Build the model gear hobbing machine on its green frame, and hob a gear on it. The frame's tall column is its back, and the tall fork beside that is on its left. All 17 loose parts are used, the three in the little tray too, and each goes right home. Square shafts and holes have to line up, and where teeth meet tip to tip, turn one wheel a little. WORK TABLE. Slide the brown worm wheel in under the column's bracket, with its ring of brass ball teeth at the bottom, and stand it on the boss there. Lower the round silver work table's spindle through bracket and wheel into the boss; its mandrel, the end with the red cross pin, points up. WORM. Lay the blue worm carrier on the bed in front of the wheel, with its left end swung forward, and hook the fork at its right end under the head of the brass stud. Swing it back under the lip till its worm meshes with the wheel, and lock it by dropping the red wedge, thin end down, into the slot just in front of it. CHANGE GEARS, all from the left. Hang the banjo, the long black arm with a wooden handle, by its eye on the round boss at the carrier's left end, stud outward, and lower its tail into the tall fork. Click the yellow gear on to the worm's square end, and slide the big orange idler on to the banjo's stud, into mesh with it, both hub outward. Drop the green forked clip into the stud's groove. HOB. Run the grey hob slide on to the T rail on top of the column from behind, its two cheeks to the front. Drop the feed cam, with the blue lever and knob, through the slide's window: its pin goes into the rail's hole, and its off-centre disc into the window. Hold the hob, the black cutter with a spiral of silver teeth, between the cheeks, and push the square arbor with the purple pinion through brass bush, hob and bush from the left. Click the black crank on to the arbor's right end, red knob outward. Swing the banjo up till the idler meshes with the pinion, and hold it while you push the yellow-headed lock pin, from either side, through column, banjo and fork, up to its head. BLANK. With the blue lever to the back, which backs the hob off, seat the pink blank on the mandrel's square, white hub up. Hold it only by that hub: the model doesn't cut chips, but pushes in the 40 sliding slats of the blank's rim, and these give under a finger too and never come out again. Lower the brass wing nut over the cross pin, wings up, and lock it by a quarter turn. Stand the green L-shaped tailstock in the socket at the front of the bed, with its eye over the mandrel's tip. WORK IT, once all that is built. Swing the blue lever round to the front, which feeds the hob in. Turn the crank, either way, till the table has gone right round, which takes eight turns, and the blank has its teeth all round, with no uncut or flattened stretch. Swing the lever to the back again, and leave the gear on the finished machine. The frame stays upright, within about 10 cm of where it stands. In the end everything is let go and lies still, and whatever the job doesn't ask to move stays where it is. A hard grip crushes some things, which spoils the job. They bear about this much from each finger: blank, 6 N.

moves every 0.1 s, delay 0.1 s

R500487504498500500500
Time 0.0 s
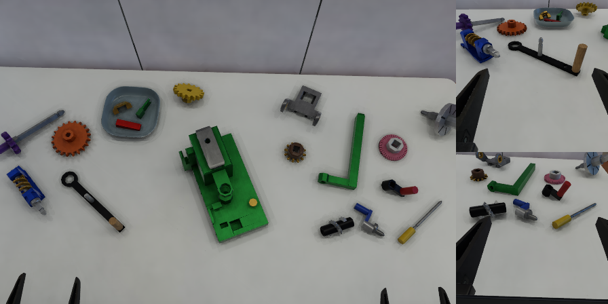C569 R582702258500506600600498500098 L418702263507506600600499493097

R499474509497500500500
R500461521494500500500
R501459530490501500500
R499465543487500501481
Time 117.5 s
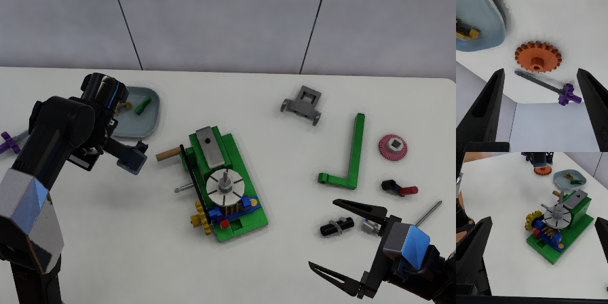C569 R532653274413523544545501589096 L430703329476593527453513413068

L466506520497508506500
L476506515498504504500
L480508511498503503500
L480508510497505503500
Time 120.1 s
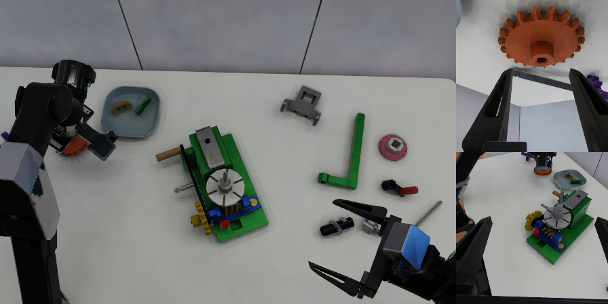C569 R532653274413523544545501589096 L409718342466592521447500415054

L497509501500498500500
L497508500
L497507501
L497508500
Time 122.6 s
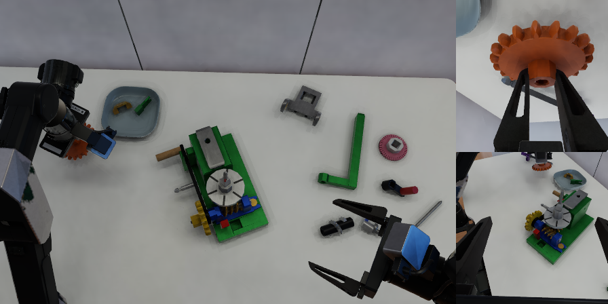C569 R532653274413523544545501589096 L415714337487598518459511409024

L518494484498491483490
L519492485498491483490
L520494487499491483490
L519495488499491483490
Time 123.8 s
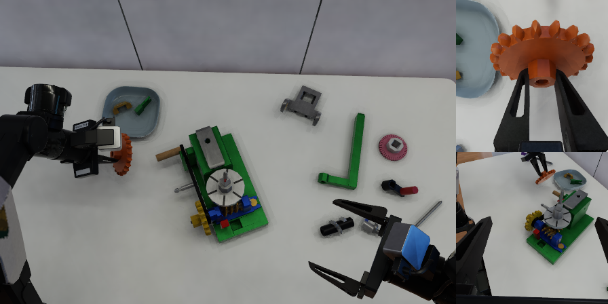C569 R532653274413523544545501589096 L440711327550584522513517402024

L520504489499492483490
L520504488499492483490
L521505484499493482490
L521505480499494482490
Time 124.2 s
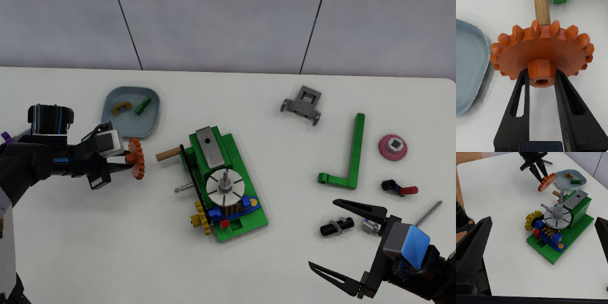C569 R532653274413523544545501589096 L448712324566569529530511405024

L521505475498496482490
L520504472497497483490
L512503481498499490490
L510502483499500492490
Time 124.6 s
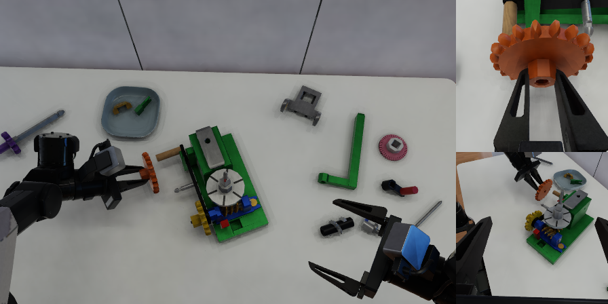C569 R532653274413523544545501589096 L455714315579553531537499407024

L511500485499500491490
L511502482498500492490
L509502485498500494490
L508501489499501495490
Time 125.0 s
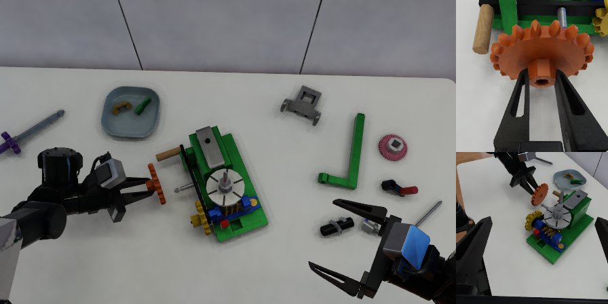C569 R532653274413523544545501589096 L459715310583545531538493408024

L508501492500501496490
L508502495500501497490
L507503495500501497490
L507502495499501497490
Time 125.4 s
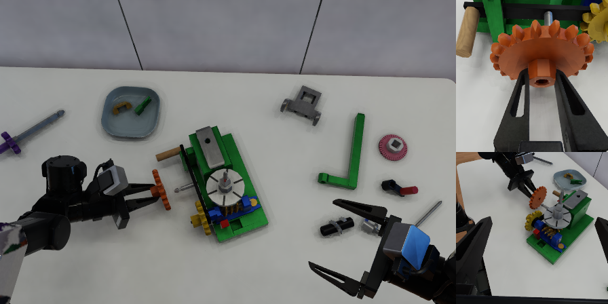C569 R532653274413523544545501589096 L462715307586541531538491408024

L507503494
L506501496
L503500498
hold
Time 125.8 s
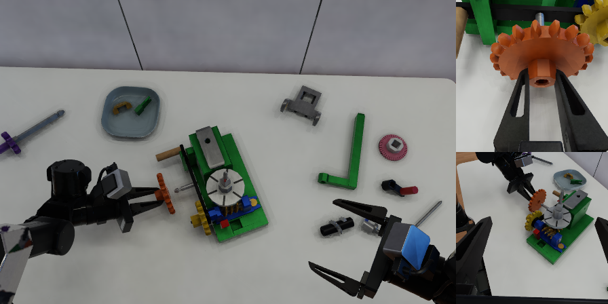C569 R532653274413523544545501589096 L464716305587540530536489408024

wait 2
L504502500499500499490
L506503501498500500490
L505503501
L505501501
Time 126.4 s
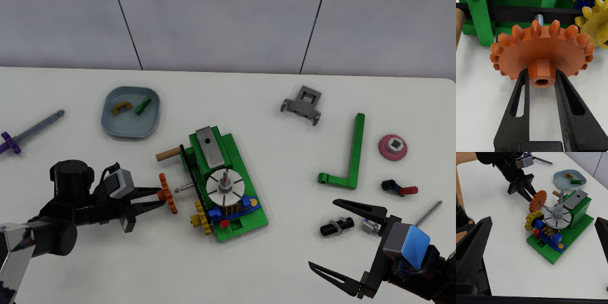C569 R532653274413523544545501589096 L465717305587540529537488408024

L506500502
L505499502
L506499503
L507500504
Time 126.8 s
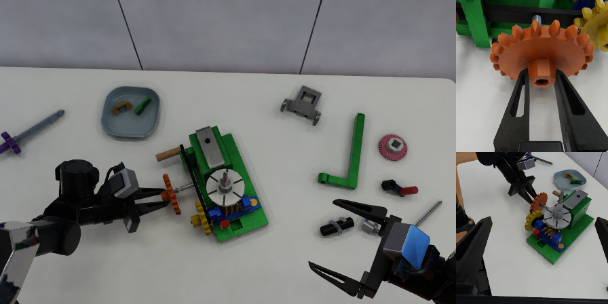C569 R532653274413523544545501589096 L467717306587541529537487408024

L506499503
L503500500
hold
hold
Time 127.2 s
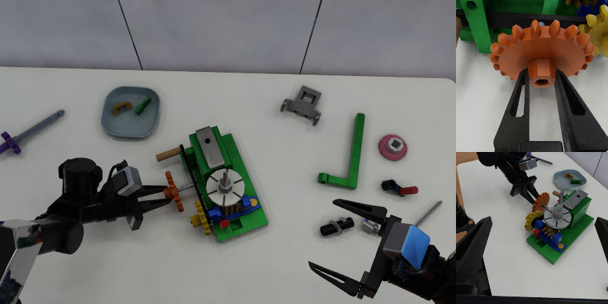C569 R532653274413523544545501589096 L468717307587541529537488408024

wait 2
L505500501
L508500503
L510500504
L510500504
L511500504
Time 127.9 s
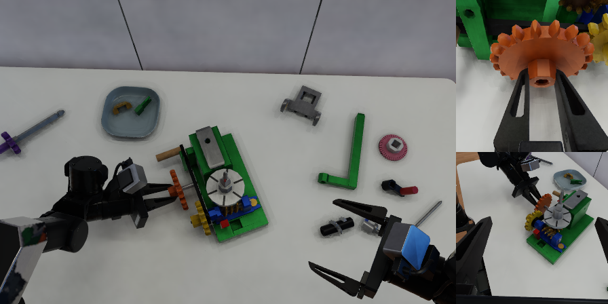C569 R532653274413523544545501589096 L471717308587541529537487408024

L510500504
L507500502
L505500502
L506500502
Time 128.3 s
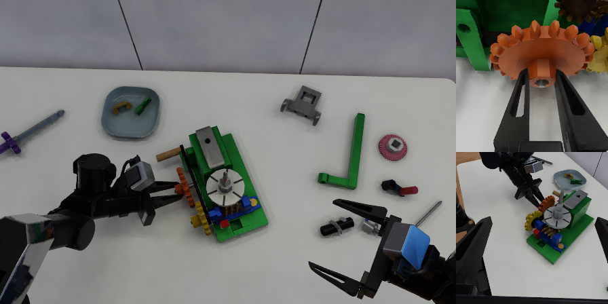C569 R532653274413523544545501589096 L474717309587540529537487408024

L506500502
L506500502
L506501503
L505501502
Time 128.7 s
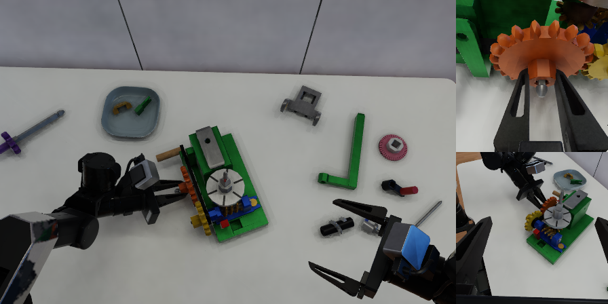C569 R532653274413523544545501589096 L476716310587540529537487408024

L502501501
L502501501
L502501501
L502501501
L502501501
L502501501
L502501501
L502501501
L502501501
L502501501
L502501501
L502501501
L502501501
L501501500
L500500500
L500500500500500500524
L500500500500500500524
L500500500500500500519
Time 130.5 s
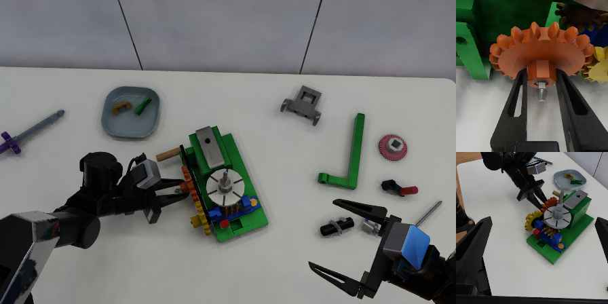C569 R532653274413523544545501589096 L477716310587540529536487408035

hold
hold
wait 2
L492497498
L486494496
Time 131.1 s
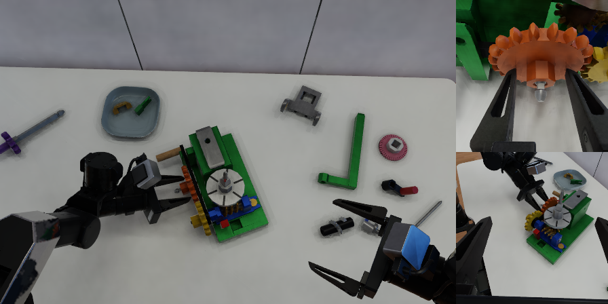C569 R532653274413523544545501589096 L477717310587541528536487408046

L488494497
L489494498
L490495497
L490495497
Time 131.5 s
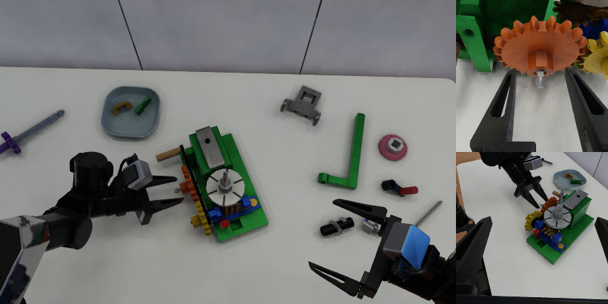C569 R532653274413523544545501589096 L472714309587540528536487408046

L492495497
L492496498
L492496498
L492496498
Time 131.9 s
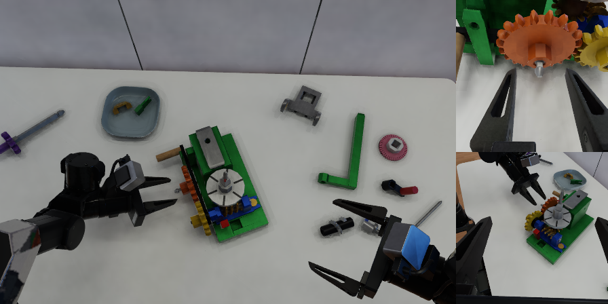C569 R532653274413523544545501589096 L469713308587541528536487408046

L494497498
L497498499
hold
hold
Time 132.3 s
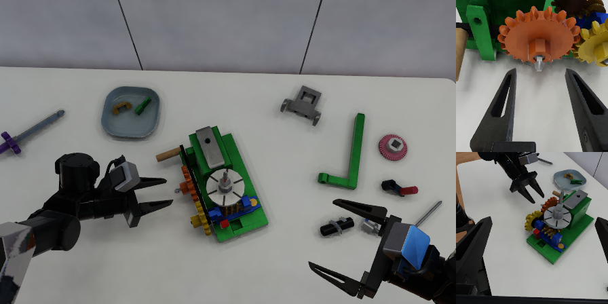C569 R532653274413523544545501589096 L468712307587541529537487408046

hold
L493489502500499501500
L488479506
L483474519502495502500
L480479527502491504500
L481484527501491505500
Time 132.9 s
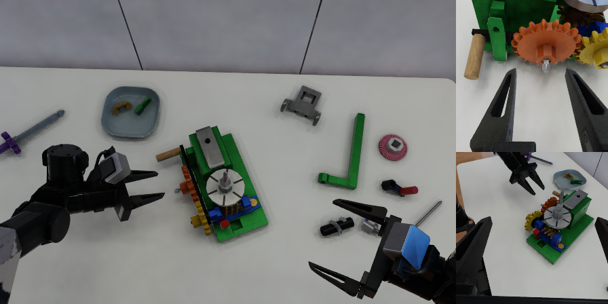C569 R532653274413523544545501589096 L463706311585543532540487409046

L482491529500491505508
L482496534501491506508
L482501534500490505505
L482503534499490505500
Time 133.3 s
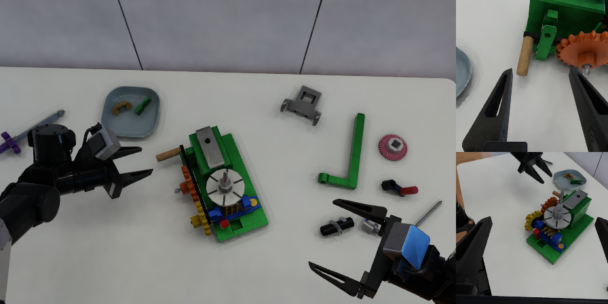C569 R532653274413523544545501589096 L456703322576549542552491415054

L481505534499490505500
L482507533499490505500
L481509532499490505500
L481510532499490505500
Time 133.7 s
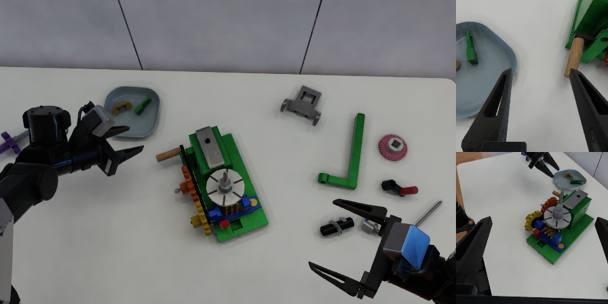C569 R532653274413523544545501589096 L449705335566554552564495423054

L482510530499490505500
L485510525499492504500
L489510520500494503500
L490509516500495502500
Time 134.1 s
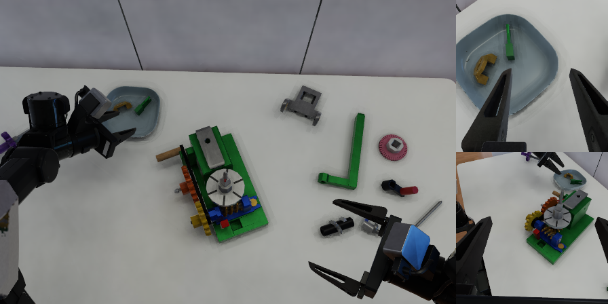C569 R532653274413523544545501589096 L443708346556559559573499431054

L492508513500496501500
L494504510500497501500
L497505508
L498505507500498501500
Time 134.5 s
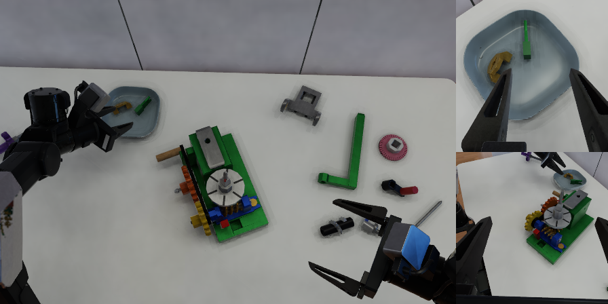C569 R532653274413523544545501589096 L441711350552560561575501434054

L498507506
L499506506
L499506506500498500500
L499506506
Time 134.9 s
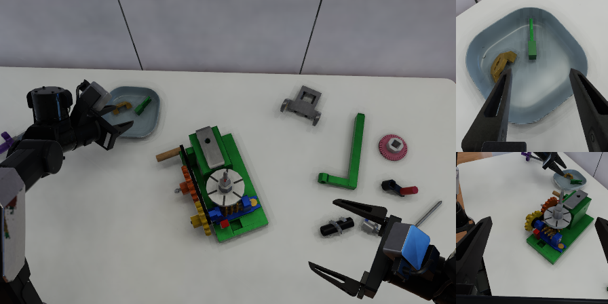C569 R532653274413523544545501589096 L440713352551560561577501436054

L500504504
L500502502
hold
hold
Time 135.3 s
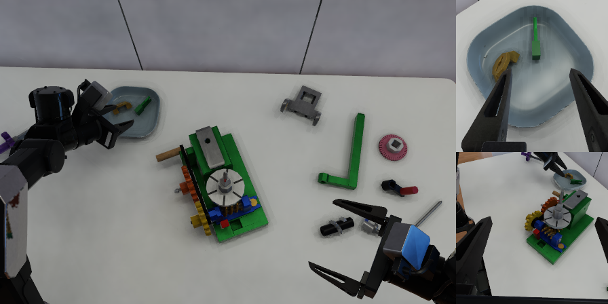C569 R532653274413523544545501589096 L440715353550561562577501436054

hold
L503511506500499500467
L506521510501498500467
L505521507499499500480
L508518505
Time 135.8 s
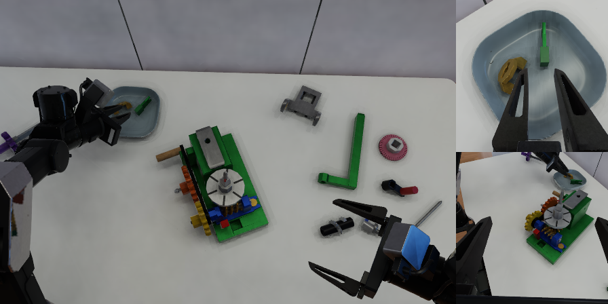C569 R532653274413523544545501589096 L440718356549559564579502438024

L508512509
L510510510
L508510509
L506507506
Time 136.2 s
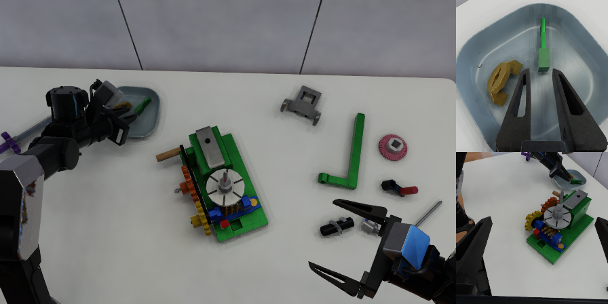C569 R532653274413523544545501589096 L443723359549561563579501438022

L505505505
L505504505
L505505505
L505505505
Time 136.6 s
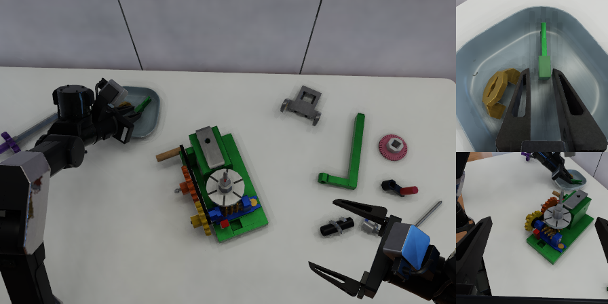C569 R532653274413523544545501589096 L445725361549561563579501438022

L505505505
L503503503501500500478
L502501501500500500478
L501500500500500500490
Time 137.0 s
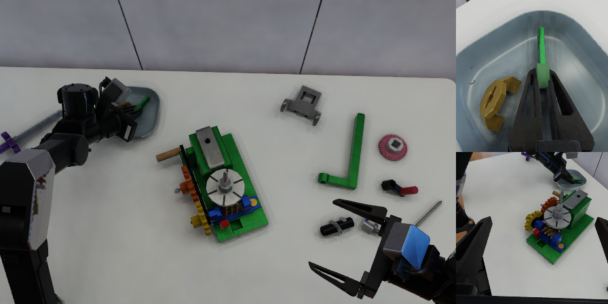C569 R532653274413523544545501589096 L446727362549560563579501438010

L501501499500500500492
L501501499500500500492
L501500500500500500492
hold
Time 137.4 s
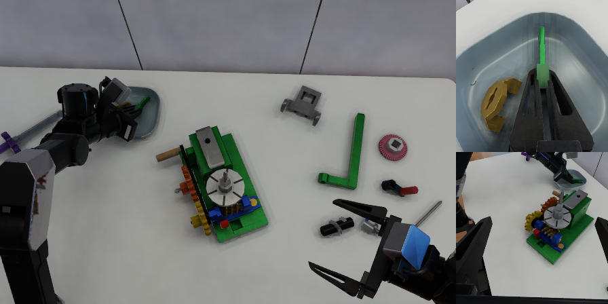C569 R532653274413523544545501589096 L446726363549560564579502438009

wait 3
R494508508501500502500 L500486500
R488517516502500503500 L500471500
R486525518501500503500 L504460498503502503492
R484527517500499503500 L508456497506504506492
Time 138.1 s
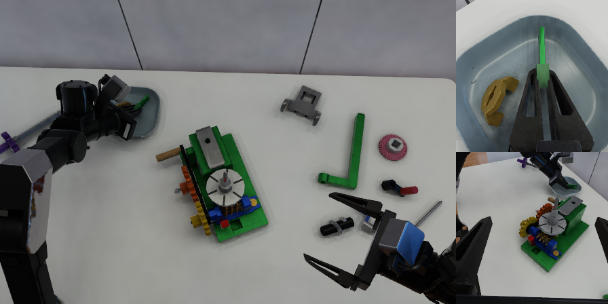C569 R531655278413517546546498589096 L446722362548562562579501438009

R486523515499498503500 L510463495505505507492
R485525515499498503500 L512467491506506509492
R484527517500499503500 L514467488508508512492
R487525512 L512474490506507509491
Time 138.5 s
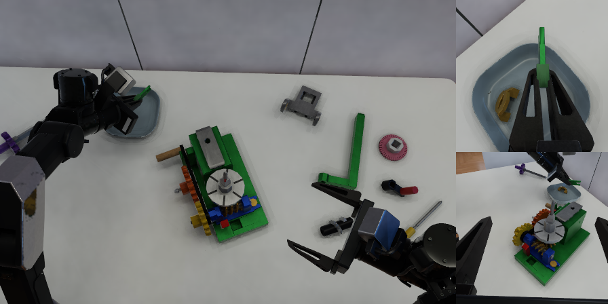C569 R526662284412511546546498589096 L450709359545563564573515433009

R486526512498499502500 L512473489506507509491
R485526514500500504500 L511473485507508513491
R488524510 L509479488505506509492
R487528511497499501500 L511474486507506509491
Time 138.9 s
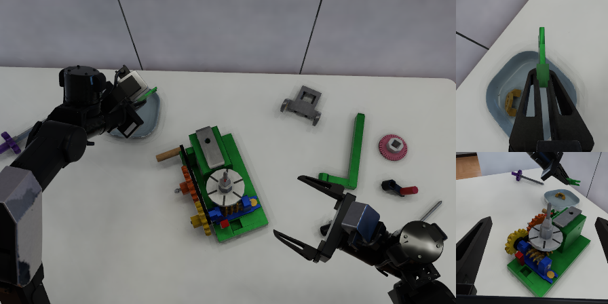C569 R522669289411505546546498589096 L454699354542564564563531428009

R485526513500499503500 L509473483508508513491
R488524509 L509480486505507508491
R488530509497499500500 L509477485506507508491
R487526510499499502500 L507477481506508514491
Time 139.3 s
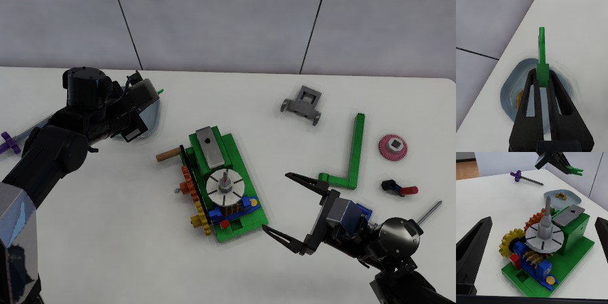C569 R518675292411501546546498589096 L457691349539564566551545427009

R490522507 L510477476506510516491
R494519504496499499500 L511474477507511515491
R497509502497500499500 L509482478505511515491
R498503500 L509487479504511515491
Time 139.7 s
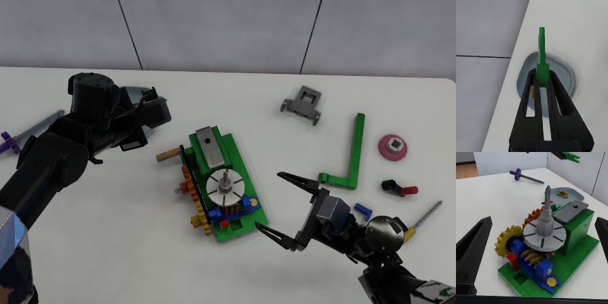C569 R516681294411500545545499589096 L460683340533567567530560425009

L508491479503510516491
L508493480503511516491
L508496482502511516491
L507499483501511516491
